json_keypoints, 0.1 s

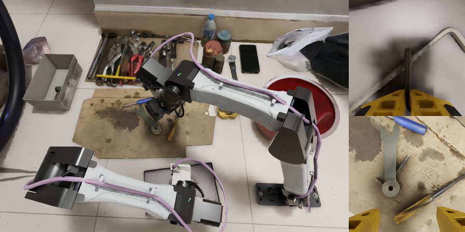R 246 60 139, 25 27 -93, 68 -73 -3, 56. L -12 -7 20, 27 0 -96, 0 -100 0, 5. Camera -83 -6 722, 46 4 -89, 4 -100 -2
{"right": {"points": [216.4, 27.7, 250.7, 220.2, 87.7, 140.1, 271.8, 31.8, 137.7]}, "left": {"points": [-44.2, -6.3, 135.8, -12.3, -19.2, 20.1, -12.2, 5.7, 20.1]}}

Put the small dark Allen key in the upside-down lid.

{"right": {"points": [221.1, 60.8, 231.6, 230.4, 120.1, 120.8, 280.9, 62.2, 120.7]}, "left": {"points": [-44.1, -6.4, 135.8, -12.2, -16.7, 20.2, -12.1, 3.3, 20.1]}}
